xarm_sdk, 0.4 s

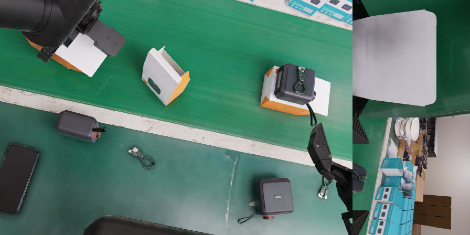R 376 -354 255, 94 23 -26, 25 -97 3, 108. L 483 277 57, 13 35 -93, -94 35 0, 98. Camera 159 35 845, 23 -10 -97, 19 -97 15
right.set_servo_cartesian([376.0, -353.9, 254.7, 173.3, -74.9, 20.9])
right.set_gripper_position(850)
left.set_servo_cartesian([483.2, 277.1, 56.8, 179.8, 22.1, -110.6])
left.set_gripper_position(774)

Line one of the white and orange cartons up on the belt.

left.set_servo_cartesian([471.9, 272.9, 50.0, 180.1, 21.8, -94.4])
left.set_gripper_position(739)
